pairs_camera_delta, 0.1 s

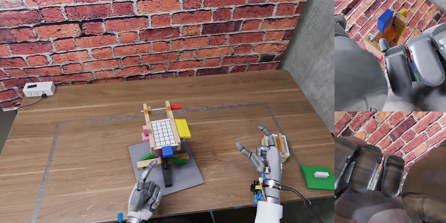R 290 98 832, -56 -53 63, -81 53 -27, 91, tips -72 -115 230, -71 -222 230, -26 -147 133, -5 -150 127, 11 -158 120. L -44 175 704, 57 -77 -28, 28 -14 95, 58, tips -80 135 218, -79 204 218, -34 149 119, -14 153 120, 4 157 115. Camera 873, 0 -65 -76

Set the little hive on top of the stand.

R: position x=+24 y=+10 z=+10 rotation rx=-6.2 ry=+4.1 rz=+7.1 grip=+2 thumb thumb_x=+0 thumb_y=+0 thumb_z=+0 index index_x=+0 index_y=+1 index_z=+0 middle middle_x=+0 middle_y=+0 middle_z=+0 ring ring_x=+0 ring_y=+0 ring_z=+0 little little_x=+0 little_y=+0 little_z=+0 | L: position x=+0 y=+0 z=+0 rotation rx=+0.0 ry=+0.0 rz=+0.1 grip=+2 thumb thumb_x=+0 thumb_y=+1 thumb_z=+0 index index_x=+0 index_y=+0 index_z=+0 middle middle_x=+0 middle_y=+0 middle_z=+0 little little_x=+0 little_y=+0 little_z=+0
